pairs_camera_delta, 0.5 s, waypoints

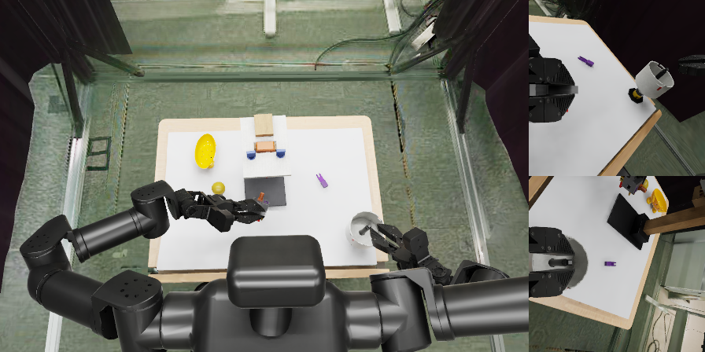R 326 159 1149, -37 -34 86, 86 -47 18, 20. L -18 109 1215, 77 7 63, -29 92 26, 12. Camera 1334, 1 -34 -94

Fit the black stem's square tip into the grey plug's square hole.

R: position x=+0 y=+0 z=+0 rotation rx=-0.1 ry=+0.0 rz=+0.0 grip=+1 | L: position x=-1 y=+4 z=-3 rotation rx=+16.7 ry=-4.9 rz=+12.9 grip=-12
